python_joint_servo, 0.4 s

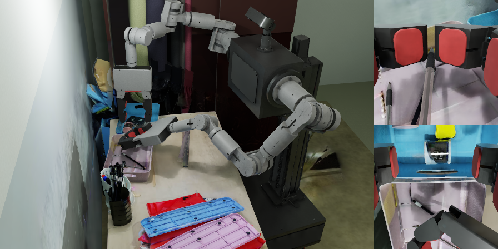R joints 14 85 0 -46 -81 -100 -26, 524 -284 126, 0 0 -100, -92 38 0, 106. L joints -115 -106 157 -82 13 50 -33, 614 -176 99, 62 -63 -47, -74 -67 -6, 1. Camera 874 1408 1261, -29 -77 -56, -94 35 0
right.servo_j([0.247, 1.485, 0.000, -0.795, -1.415, -1.752, -0.460])
right.gripper.move(0.106)
left.servo_j([-2.004, -1.854, 2.741, -1.425, 0.235, 0.880, -0.568])
left.gripper.move(0.001)

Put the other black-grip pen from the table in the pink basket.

left.servo_j([-2.065, -1.872, 2.721, -1.357, 0.104, 0.891, -0.495])
left.gripper.move(0.000)
